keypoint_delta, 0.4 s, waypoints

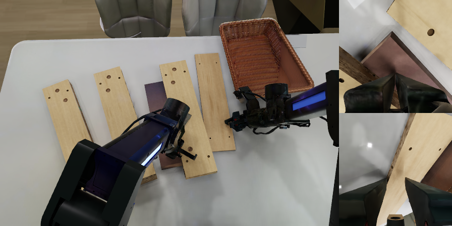R 204 781 302, -55 80 23, -81 -45 -37, 27. L -1 732 199, 8 99 12, -86 1 51, 0. Camera 800, 0 92 39, 100 0 0

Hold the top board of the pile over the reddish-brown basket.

R488499480501502499494497496 L499515498495500496496500496
